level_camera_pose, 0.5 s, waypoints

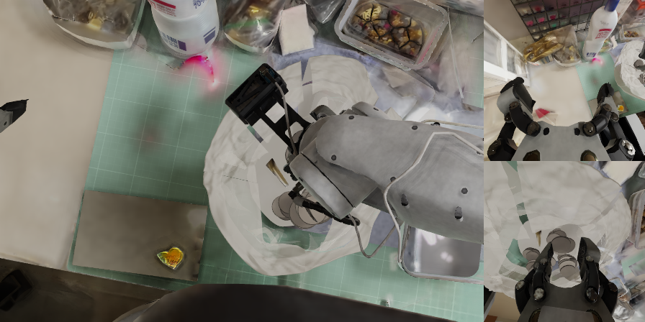R 90 984 201, -8 96 28, 71 -14 69, 48. L -290 797 234, 35 56 75, 90 0 -43, 120. Camera 1030, 0 98 18, 100 0 0
R523746300492596528571486569048 L427699309535556575590500457120

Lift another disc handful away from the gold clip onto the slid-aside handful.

R523746301492596528572486568062
